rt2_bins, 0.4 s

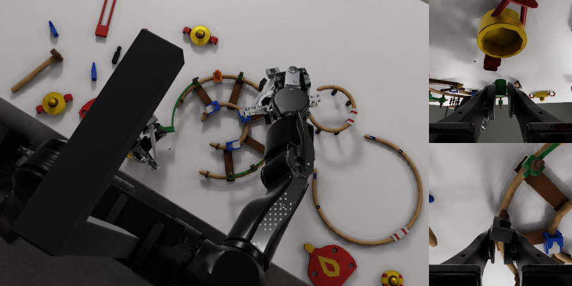R 381 -69 22, -1 -1 -100, -64 76 0, 10. L 202 150 47, 64 -27 -72, 38 92 -1, 16. Camera 38 -107 1193, 18 11 -98, 53 -85 0

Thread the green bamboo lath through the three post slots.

0 128 128 128 128 128 128 255 131 130 128 128 128 123 255
